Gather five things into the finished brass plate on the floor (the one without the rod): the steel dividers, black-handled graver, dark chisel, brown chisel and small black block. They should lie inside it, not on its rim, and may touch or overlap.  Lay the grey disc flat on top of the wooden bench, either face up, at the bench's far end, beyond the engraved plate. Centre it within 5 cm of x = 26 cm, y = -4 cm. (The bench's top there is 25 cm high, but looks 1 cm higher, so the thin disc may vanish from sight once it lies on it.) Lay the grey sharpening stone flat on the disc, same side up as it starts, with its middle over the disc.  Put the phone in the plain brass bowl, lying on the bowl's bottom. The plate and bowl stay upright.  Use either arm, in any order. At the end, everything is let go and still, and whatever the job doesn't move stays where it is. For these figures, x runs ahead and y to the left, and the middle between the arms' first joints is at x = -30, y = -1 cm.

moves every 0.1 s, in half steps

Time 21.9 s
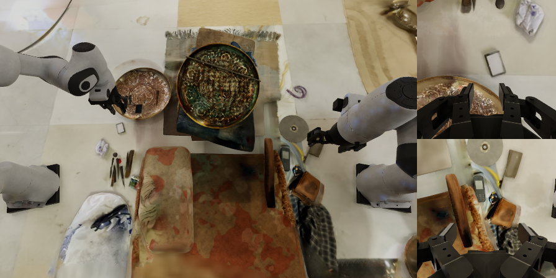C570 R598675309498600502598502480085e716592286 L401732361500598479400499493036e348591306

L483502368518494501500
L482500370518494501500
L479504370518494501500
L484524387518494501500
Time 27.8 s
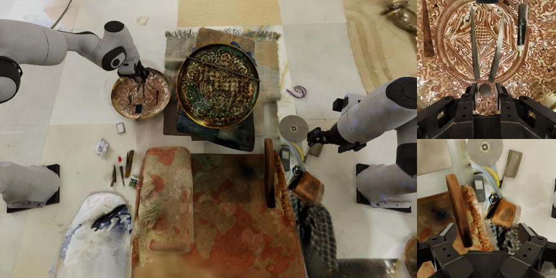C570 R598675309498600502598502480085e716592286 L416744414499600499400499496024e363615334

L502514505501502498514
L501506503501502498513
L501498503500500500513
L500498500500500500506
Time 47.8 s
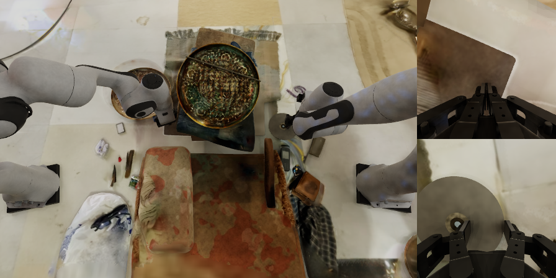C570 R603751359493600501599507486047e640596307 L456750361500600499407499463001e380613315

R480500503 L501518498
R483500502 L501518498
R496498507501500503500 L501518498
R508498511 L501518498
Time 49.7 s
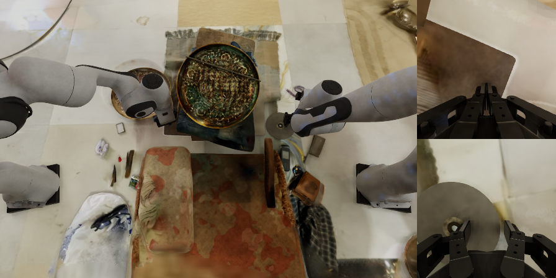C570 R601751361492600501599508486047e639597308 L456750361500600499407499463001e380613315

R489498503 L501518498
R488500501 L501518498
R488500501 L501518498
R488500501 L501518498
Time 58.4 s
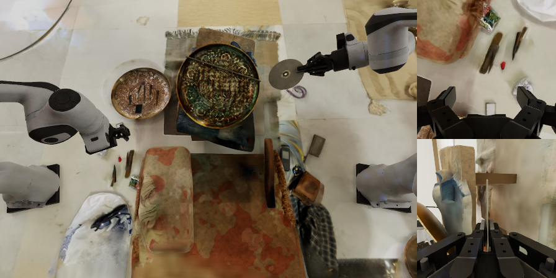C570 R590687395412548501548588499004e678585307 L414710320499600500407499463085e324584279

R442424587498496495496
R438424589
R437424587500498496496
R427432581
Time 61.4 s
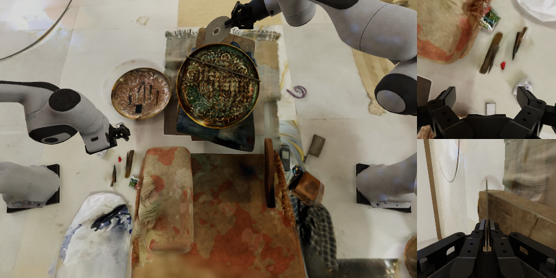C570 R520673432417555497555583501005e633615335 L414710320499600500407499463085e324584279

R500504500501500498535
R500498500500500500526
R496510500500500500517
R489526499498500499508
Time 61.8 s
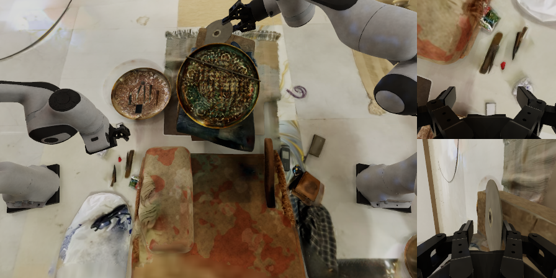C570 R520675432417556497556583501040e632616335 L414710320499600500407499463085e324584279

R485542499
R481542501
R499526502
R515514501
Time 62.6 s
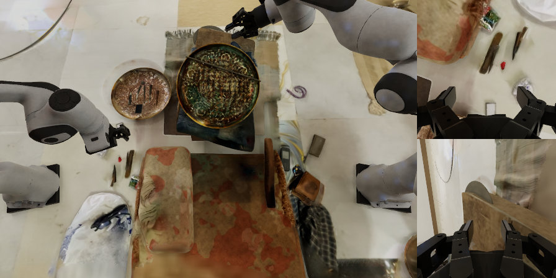C570 R525682432417556497556583501040e634615336 L414710320499600500407499463085e324584279

R533464498
R533446498
R527448496
R521466495
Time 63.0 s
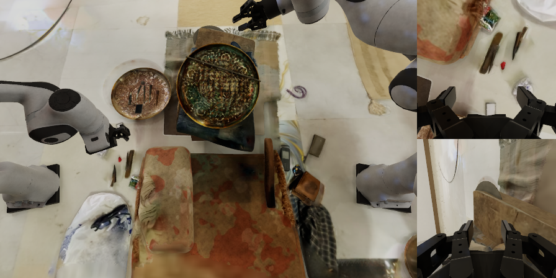C570 R531671433417556498556583501040e638609334 L414710320499600500407499463085e324584279

R511492497
R504500497
hold
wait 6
R523500495499500497500
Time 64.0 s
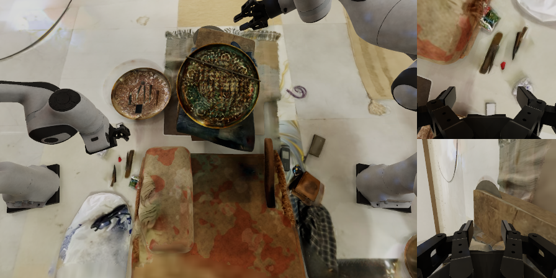C570 R532671432417556497556583501040e639608333 L414710320499600500407499463085e324584279

R544498490496500495500
R584494479491502488500
R607492474488502484500
R620498463487504482526
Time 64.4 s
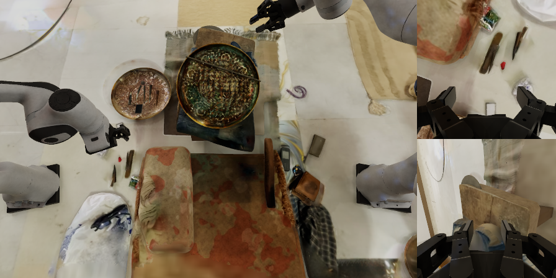C570 R550670428423563494563577494041e647600328 L414710320499600500407499463085e324584279

R620504456487504482526
R614516446487504482524
R608520440487504482515
R601530432485504481506
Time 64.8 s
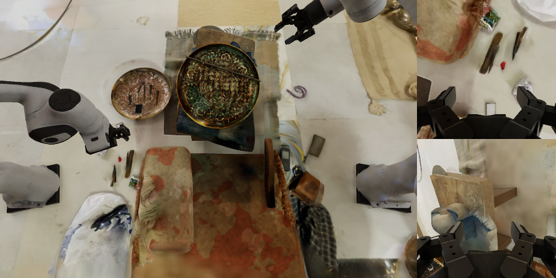C570 R571672419430571490572568486066e659592320 L414710320499600500407499463085e324584279

R595536426486502479500
R585544419487502482500
R580548416489504483500
R574554413489504483500
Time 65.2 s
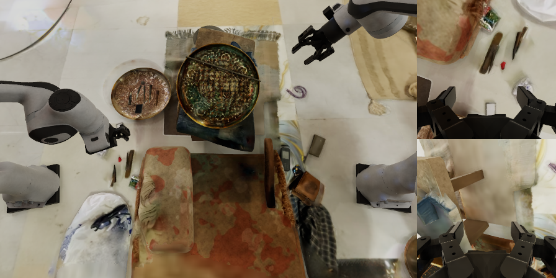C570 R592683400442580483581554476066e673586311 L414710320499600500407499463085e324584279

R570554413490504481500
R570552413489504483500
R570552413489504483500
R573552415489504483500
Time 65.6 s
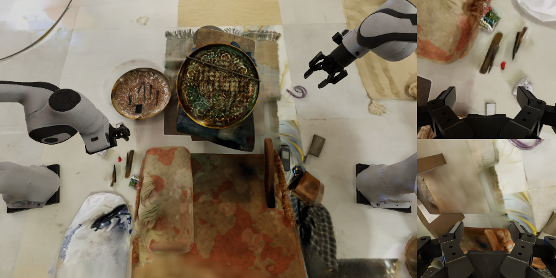C570 R607695381452585476586540469066e685584303 L414710320499600500407499463085e324584279

R573554416492504482500
R569556415489504483500
R567558414489504483500
R561568421490504481500
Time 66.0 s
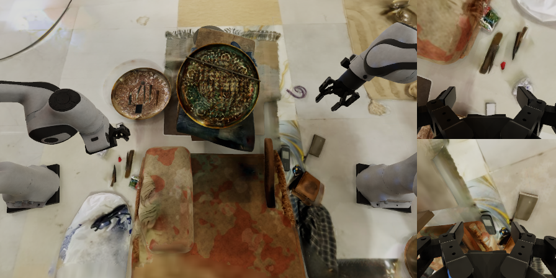C570 R622707362463587468590525464066e691585297 L414710320499600500407499463085e324584279

R553576424490504481500
R538592430488504480500
R530598437488504480500
R513598450491504484500
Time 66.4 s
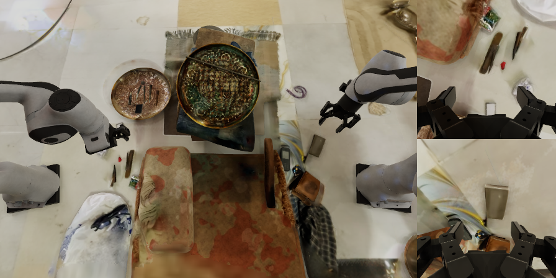C570 R630727346475589461591507460066e686584301 L414710320499600500407499463085e324584279

R502592458491504486500
R496566478493502492500
R495544488497500494500
R492514502
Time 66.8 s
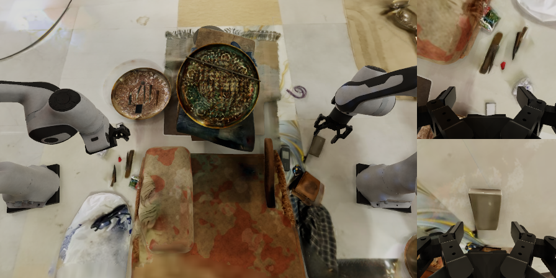C570 R630739341481588457591499459066e672586309 L414710320499600500407499463085e324584279

R497504501
R498500504
hold
hold
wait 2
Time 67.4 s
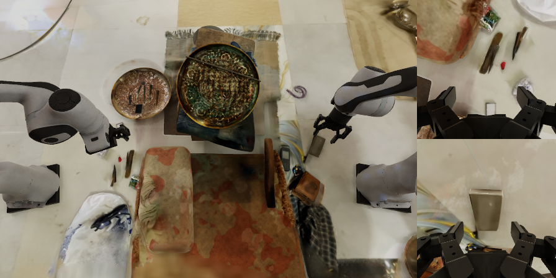C570 R630739341481588457591499458066e671586310 L414710320499600500407499463085e324584279

hold
R494516490
R488532480
R490542476500498500500
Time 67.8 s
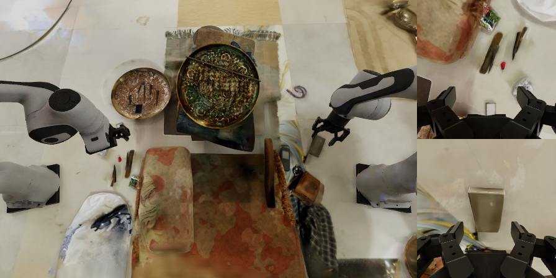C570 R629743338481588457591500459066e667587311 L414710320499600500407499463085e324584279

R491538484
R493528496
R497528501
R500520500500500500460
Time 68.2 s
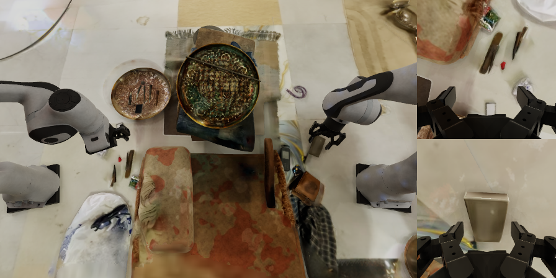C570 R628749337480588457591500459065e659590314 L414710320499600500407499463085e324584279

R498510499500500500460
R497500501500500500460
R499500502500500500460
R500500500500500500460
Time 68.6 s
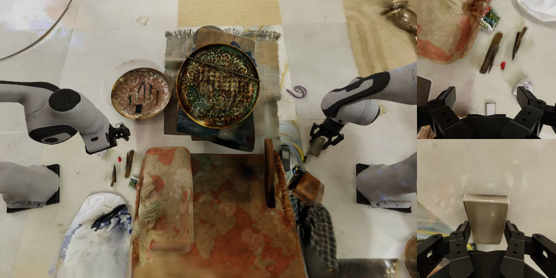C570 R628750337480588457591500459047e658590315 L414710320499600500407499463085e324584279

R500500500500500500460
R500500500500500500460
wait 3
R500476504
R500454509
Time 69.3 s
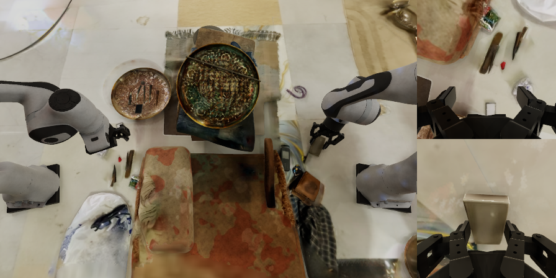C570 R628747338480588457591500459047e661589313 L414710320499600500407499463085e324584279

R491410525500504500490
R488388535500508500490
R474386556500516500490
R466398568498524499490
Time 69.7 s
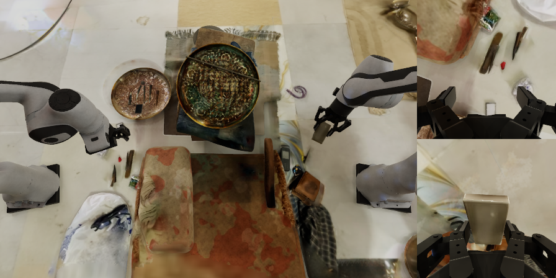C570 R623726347475588460586502450047e682584303 L414710320499600500407499463085e324584279

R452414581496528498490
R444418583498530499490
R444418583498530499490
R443420580498532499490
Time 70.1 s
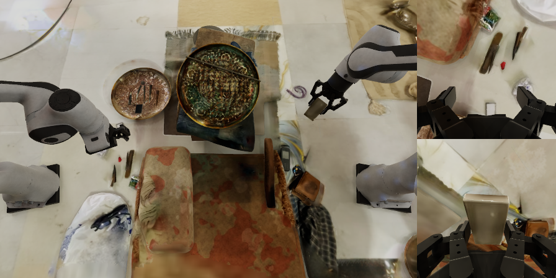C570 R612708365467588466572501431047e683584302 L414710320499600500407499463085e324584279

R442418582498532499490
R442418587500532500490
R443420585498532499490
R443420585498532499490
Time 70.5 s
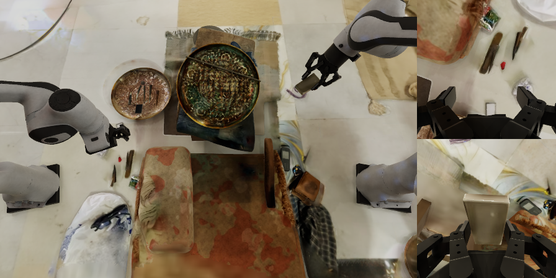C570 R600691383460588476553501415047e679585305 L414710320499600500407499463085e324584279

R441420584498532499490
R441418584500532500490
R435424583498532499490
R427430581497534501490
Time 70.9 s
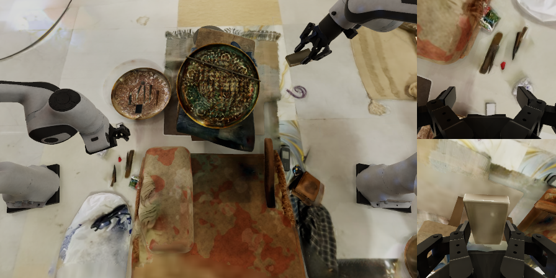C570 R587675401455588486530500405047e672586310 L414710320499600500407499463085e324584279

R411440577498536499490
R402446572500536500490
R391458564500536500490
R387468562500536500490
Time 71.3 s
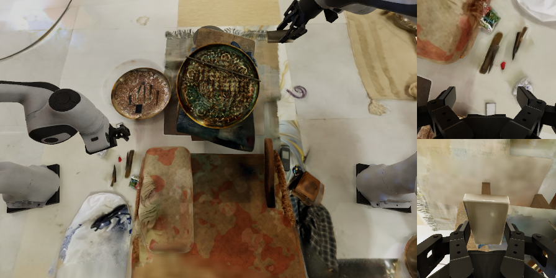C570 R566665415452588498503500400047e659591316 L414710320499600500407499463085e324584279

R380480553500536500490
R375486546501536498490
R375496537501534498490
R374500536501532498490
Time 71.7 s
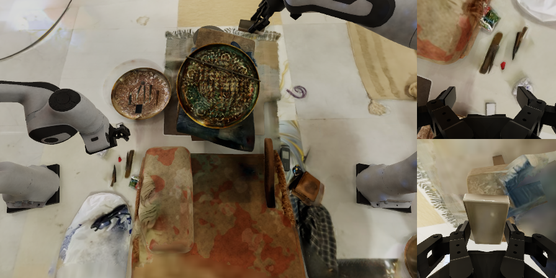C570 R543663423453588509480500402047e644599322 L414710320499600500407499463085e324584279

R376502535500532500490
R375500537501534498490
R378512532501532498490
R394518531501526498490
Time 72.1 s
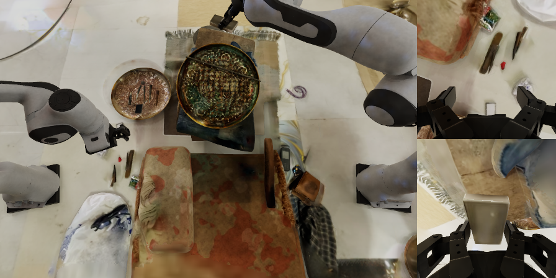C570 R514666429457588521455500411047e625620330 L414710320499600500407499463085e324584279

R433518523501518498490
R462540516499510497490
R471566507
R473572504
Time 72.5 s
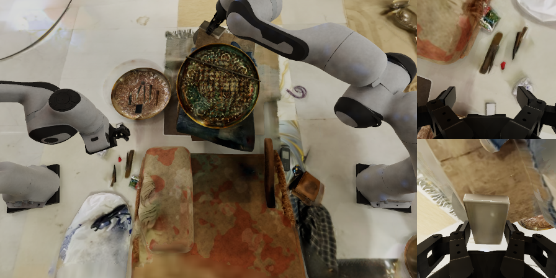C570 R505678431460589523450500414047e618637337 L414710320499600500407499463085e324584279

R482552504
R496520503e501494498
R502516501
R501518503
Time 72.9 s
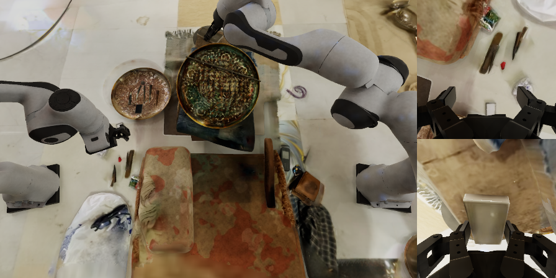C570 R503685432460589523450500414047e618641338 L414710320499600500407499463085e324584279

R499510502
R498498499502502501519
R502500501500502500519
R504500502500500500519
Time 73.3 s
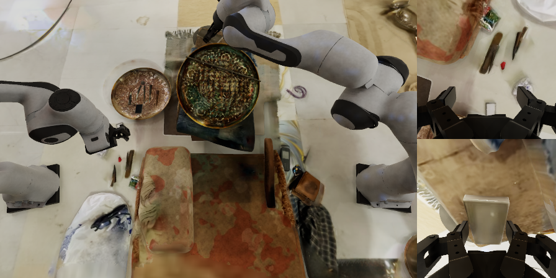C570 R503686432459588524449500414057e617640337 L414710320499600500407499463085e324584279

R502500501500500500513
R502500501500500500505
hold
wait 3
R504476500
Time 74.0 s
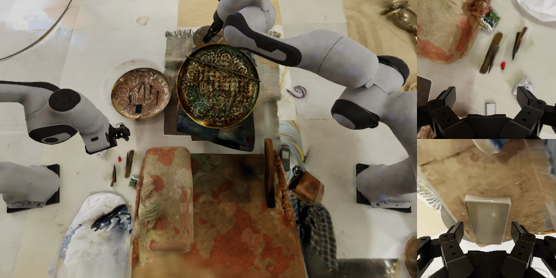C570 R503685432459588524449500414066e618639337 L414710320499600500407499463085e324584279

R507452499
R536418497501494498500
R559402496500488496500
R593436491502480492500
